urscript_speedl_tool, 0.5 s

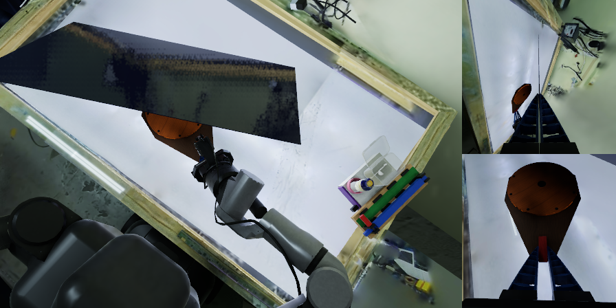R -47 906 182, -34 78 53, 84 0 54, 16. L -559 650 318, 50 59 63, 13 -78 62, 2. Camera 927, 4 98 20, 100 -4 0

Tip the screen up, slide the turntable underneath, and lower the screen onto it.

speedl(in_tool([0.019, -0.009, 0.014, 0.00, 0.00, 0.00]), a=5) # right
rq_move(255) # right
speedl(in_tool([0.000, 0.000, 0.000, 0.00, 0.00, 0.00]), a=5) # left
rq_move(255) # left
